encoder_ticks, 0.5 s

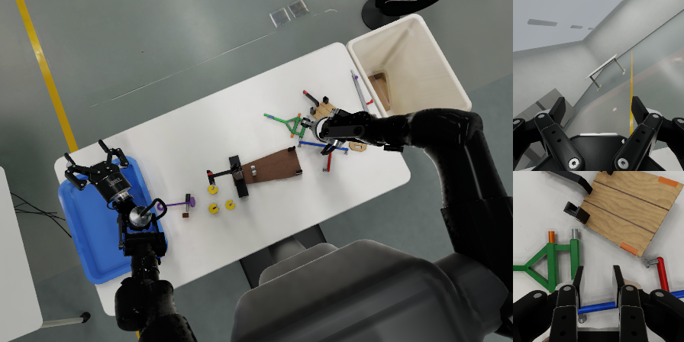R joints 70 -13 -37 62 5 -17 -31, 407 -231 61, 29 -13 -95, -64 -76 -10, 31. L joints -31 9 -54 -22 -11 -32 -37, 539 455 228, 94 30 13, 32 -72 -62, 88. Camera 235 51 926, 11 -4 -99, -33 -94 0
2847,1901,1626,2758,2110,1856,1695,31,1698,2156,1434,1797,1926,1683,1632,88

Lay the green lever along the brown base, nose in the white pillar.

2865,1927,1601,2749,2142,1866,1700,31,1698,2156,1434,1797,1926,1683,1632,88
